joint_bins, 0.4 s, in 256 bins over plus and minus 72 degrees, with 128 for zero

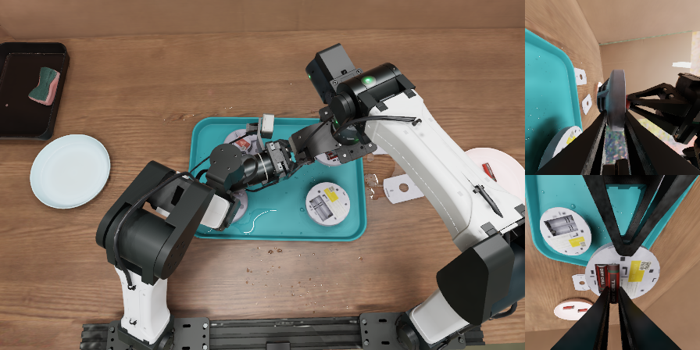R joints 25 105 94 -72 11 -84, 349 -119 169, 19 -12 -97, 93 33 14, 13. L joints -28 120 41 79 44 -82, 346 -62 137, 32 -95 -1, -11 -5 99, 22. Camera 63 35 809, 33 0 -94, -3 -100 -1

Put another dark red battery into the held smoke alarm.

128 128 128 128 128 128 0 128 128 128 128 128 128 0
